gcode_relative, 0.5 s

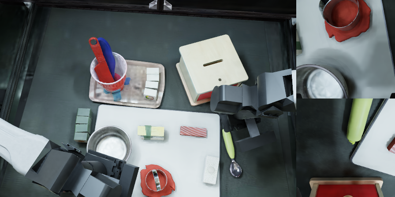R 89 -205 69, 22 10 -97, -36 93 1, 44. L -126 118 68, 14 -32 -94, -95 21 -21, 37. Camera -197 -15 796, 35 2 -94, 6 -100 0

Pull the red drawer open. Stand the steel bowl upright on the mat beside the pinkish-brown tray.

T1 G91 G1 X0.2 Y0.0 Z-0.6 A0.1 B0.1 C-0.2 S44.1
T2 G91 G1 X-0.2 Y-0.4 Z-0.2
